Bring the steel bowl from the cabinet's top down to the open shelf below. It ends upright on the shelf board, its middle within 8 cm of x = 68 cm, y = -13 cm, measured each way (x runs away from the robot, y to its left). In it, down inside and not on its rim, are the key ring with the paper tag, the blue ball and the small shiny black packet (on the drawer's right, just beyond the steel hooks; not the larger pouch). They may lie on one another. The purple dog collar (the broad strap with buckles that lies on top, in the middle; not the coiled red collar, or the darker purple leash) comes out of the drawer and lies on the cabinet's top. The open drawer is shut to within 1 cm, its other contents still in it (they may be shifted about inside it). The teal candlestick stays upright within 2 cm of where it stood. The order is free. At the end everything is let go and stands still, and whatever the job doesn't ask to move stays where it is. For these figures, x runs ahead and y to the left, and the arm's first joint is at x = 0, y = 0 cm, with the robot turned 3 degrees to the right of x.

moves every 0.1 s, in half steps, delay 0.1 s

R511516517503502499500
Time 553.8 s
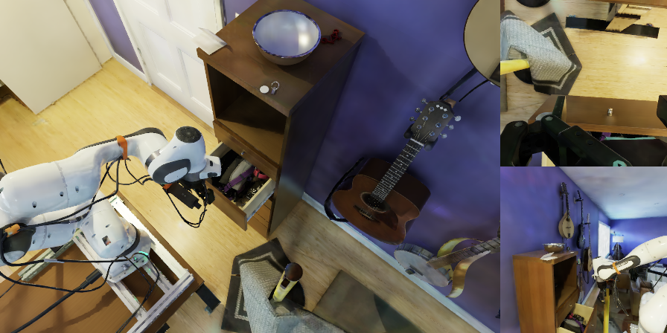C563 R454773354494599486420504560086e361669304

R523534536505502498500
R535552555508504496500
R539564568510506497500
R542570573511508498500
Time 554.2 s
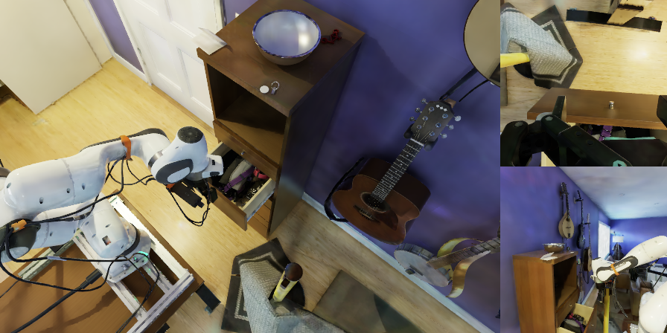C563 R457776358497599488420504560086e365668306

R543570575511508500500
R545568574511508500500
R549566575510508497500
R539546557507508498500
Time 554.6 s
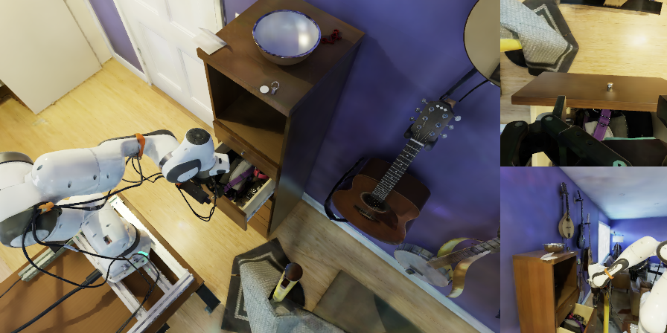C563 R463788369498600494421502562086e377664315

R538550554506508500500
R538556554507508498500
R542564560507508498500
R539578557507506498500
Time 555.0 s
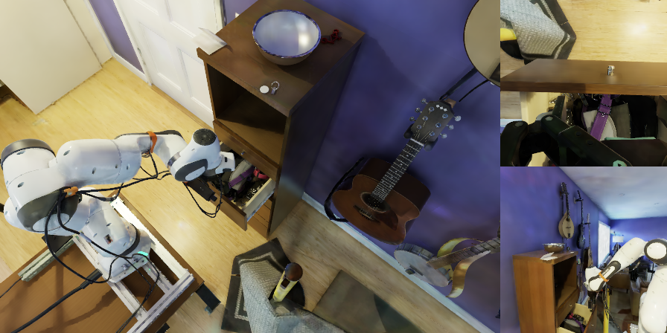C563 R467794374499600497422502563086e385664322

R536588553504506499500
R533580544504504499500
R529584538
R526588535
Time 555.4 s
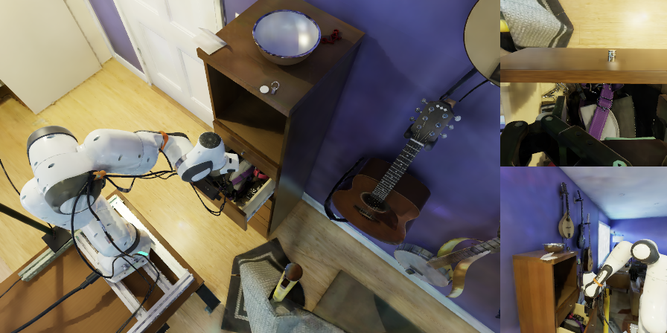C563 R470806381500600499424501564086e396665331

R523578530
R519578524
R516576521
R507558511
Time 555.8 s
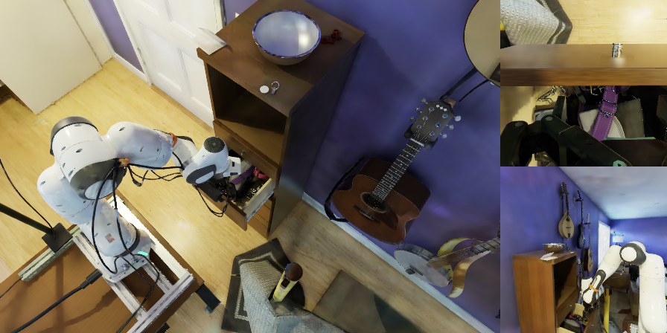C563 R472817383500600499424501565086e405668340

R497542501
R492524493
R488510487
R481502482
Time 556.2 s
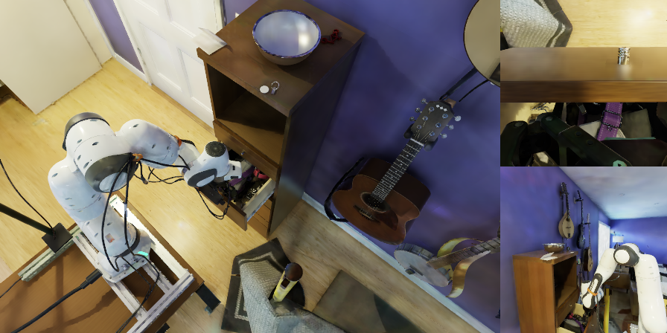C563 R471824382500600498424501565086e409670345

R478500477
R474496471
R471492464
R463492457
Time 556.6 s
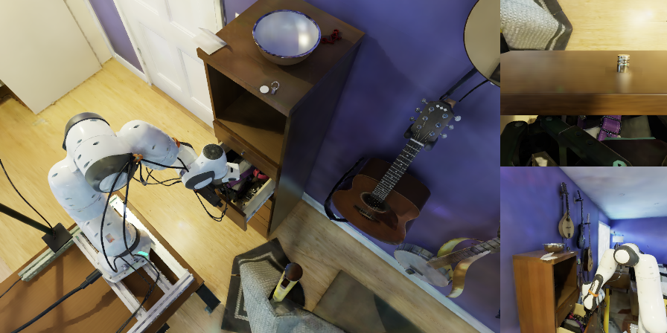C563 R470825381500600499424501565086e409670345

R458490451
R466490460
R468490461
R471490464
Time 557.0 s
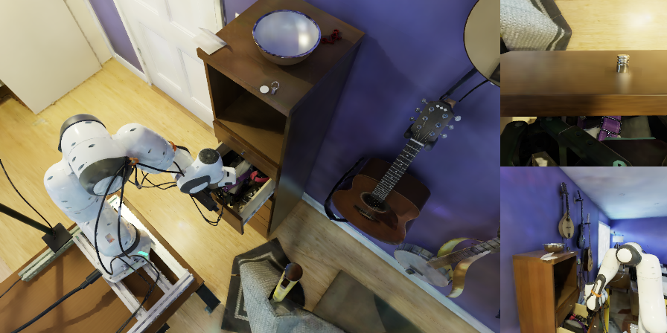C563 R466826376500600499425500566086e407669342

R474490467
R478490473
R480490474
R480490474
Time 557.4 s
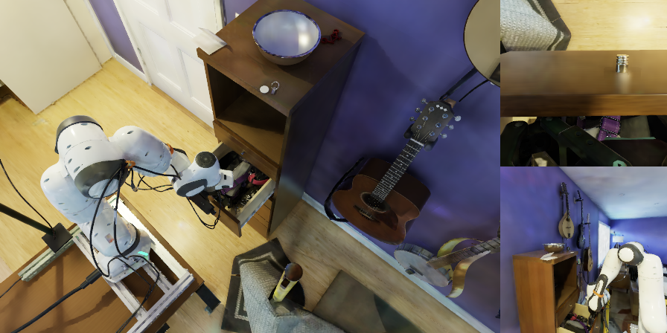C563 R464826374500600500425500566086e406668341

R481490472
R479490471
R482490474
R485490477
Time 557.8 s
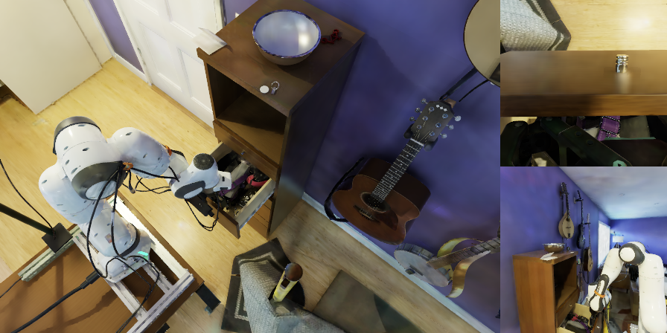C563 R462826372500600500425500566086e405668340

R490490481
R493490485
R494490487
R494490487
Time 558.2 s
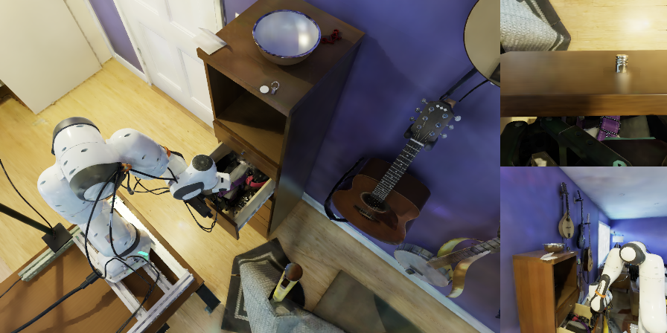C563 R461826371500600500425500566086e404667339

R494490487
R495492490
R496496494
hold
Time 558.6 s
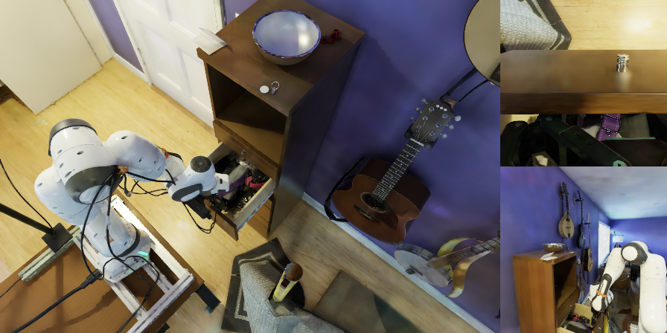C563 R460824370500600500424500565086e403667337

hold
R503502503
R503502503
R503502503
R503502503
R503502503
R503502503
R503502503
R503502503
R503502503
R503502503
R503502503
R503502503
hold
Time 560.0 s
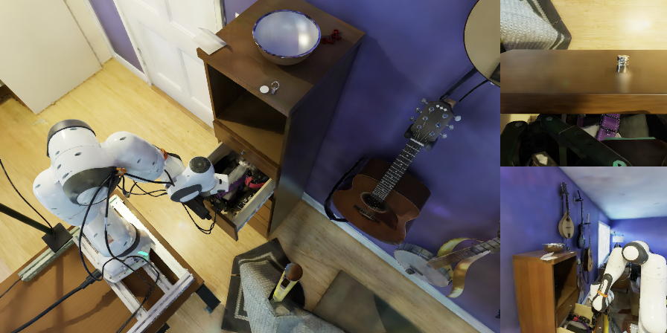C563 R460824370500600500424500565086e402667336

hold
hold
hold
hold
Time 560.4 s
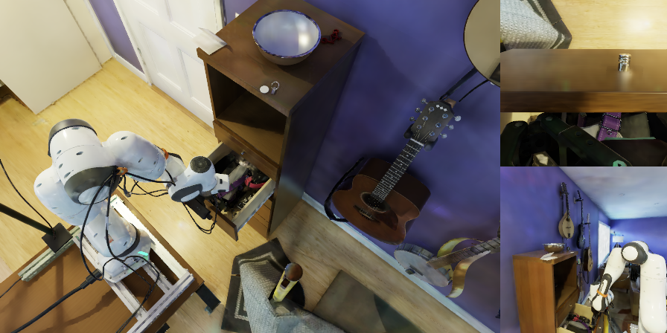C563 R461824370500600500424500565086e403667337

R521494518499514504460
R545488535500524506460
R548488539500526506460
R554490543501536509465
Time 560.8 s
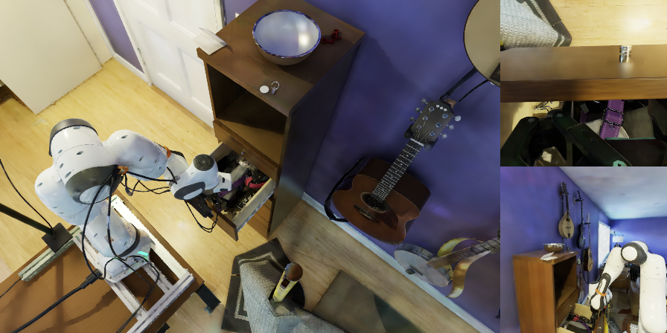C563 R465823372499600500428499569063e404667338

R553496543500546511475
R549504535500554513485
R543508528500558513495
R537512520500560513500
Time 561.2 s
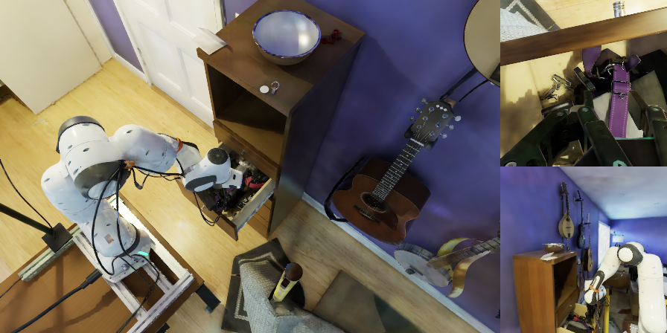C563 R471821377495600500441497581038e407669341

R535514515499560515500
R537512509501562515500
R538510507501562515500
R540510506502562513500
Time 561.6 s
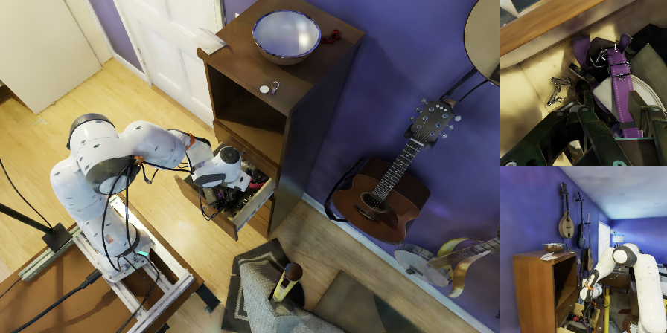C563 R476822379489599502466494594038e412671345

R538510505500562513500
R538510507499562515500
R537510509501562515500
R539510510501562515500
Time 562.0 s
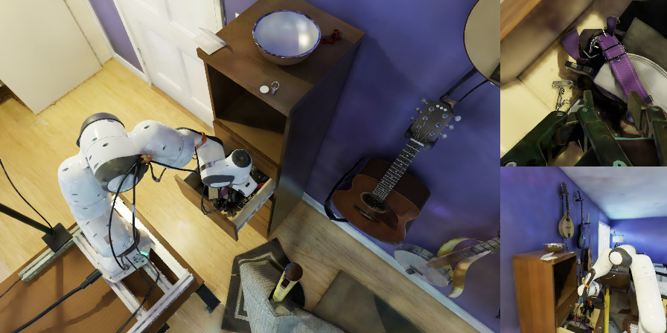C563 R481823380484599505493493600038e416674347

R539510510501562515500
R540510508501562515500
R537510509502562513500
R528508506500548511500
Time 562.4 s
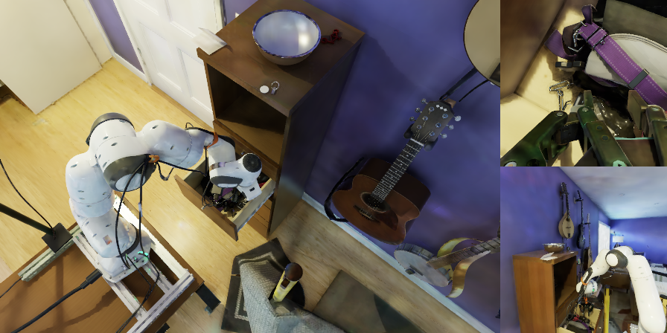C563 R486824382480597511525494597038e420677349

R523506506501542509500
R521506506501538509500
R521504508501540509500
R519504505501534509500
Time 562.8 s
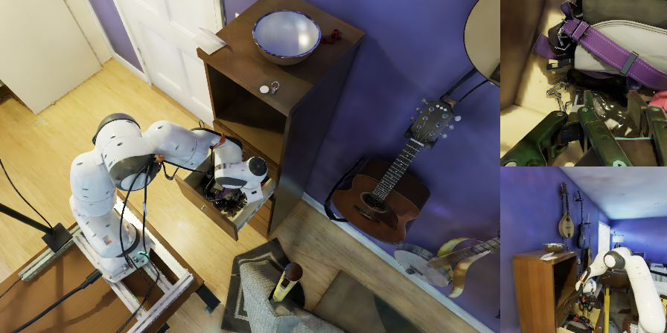C563 R489825382479597514539496592038e423678350

R520504503501534509500
R520504503501536509500
R518504502502532507500
R514504503502524505500
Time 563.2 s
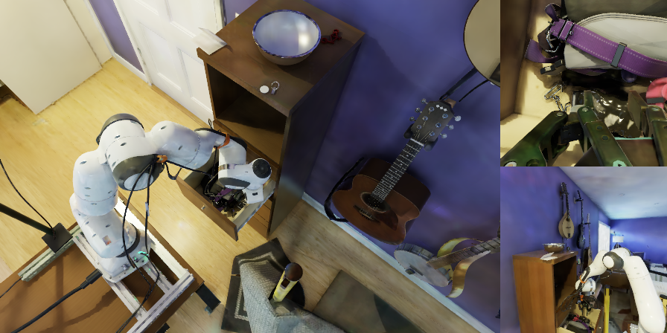C563 R491825383478596516551497586038e424679351

R508502501502516505500
R504502501503512503500
R504500501503510503500
R503500499503510503500
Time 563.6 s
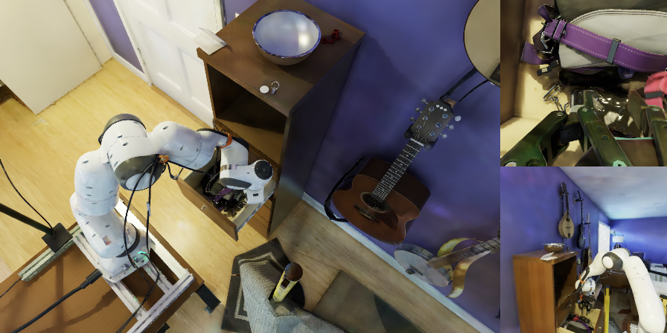C563 R492826383477596517555498583038e425680351

R503500499501508503500
hold
hold
hold
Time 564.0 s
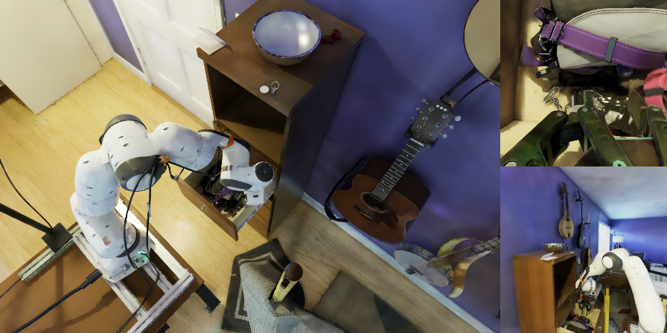C563 R493826383477595519559498581038e426680351

hold
hold
R492528504
R486558508
R486558508
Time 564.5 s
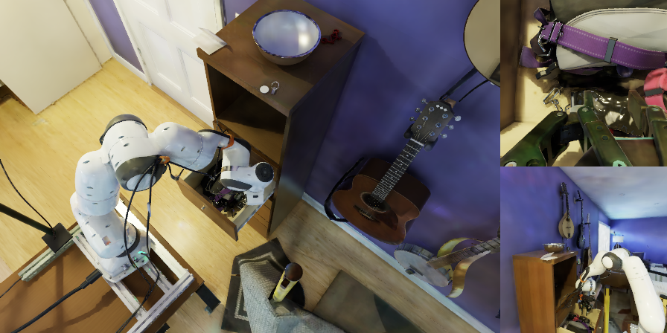C563 R492827383476595520560499580038e427681352

R488574510
R490580511501496496500
R497562508502496494500
R512548515502498494500
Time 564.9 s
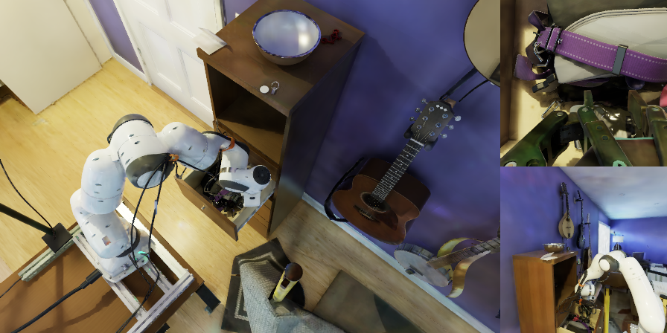C563 R489836385475595519561500580038e430685355

R525532524503500492500
R536518535505504491500
R538510537505504491500
R534506529505504493500
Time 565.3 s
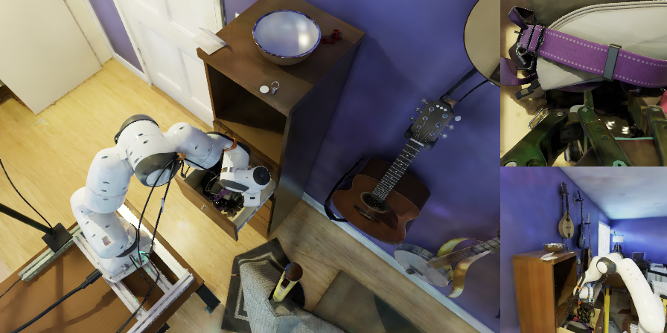C563 R491841389477595521562498578038e433689357

R523508523505504498494
R514512520506504500494
R503514516508502503500
R495516513509502503500
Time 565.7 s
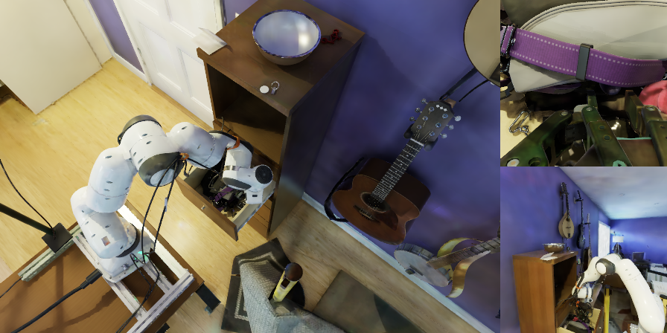C563 R494842393477594524564496577032e435691358

R491514512511500506500
R492512510511498506500
R493510508511496506500
R495508509509494505500
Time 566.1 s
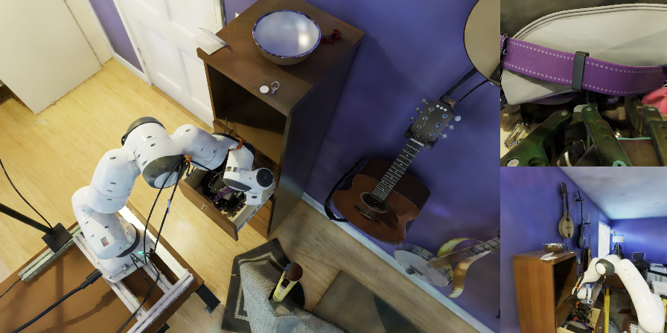C563 R492844394474592528566496575032e436693357

R496506505508494503500
R499504504506494500500
R499502502505496498500
R499500502503496497500
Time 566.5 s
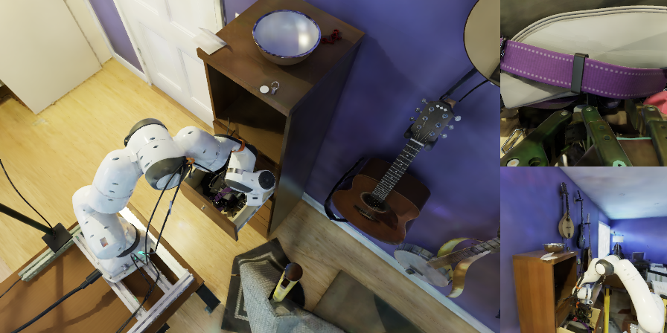C563 R492844395472591529566496575032e438693357

hold
hold
hold
hold
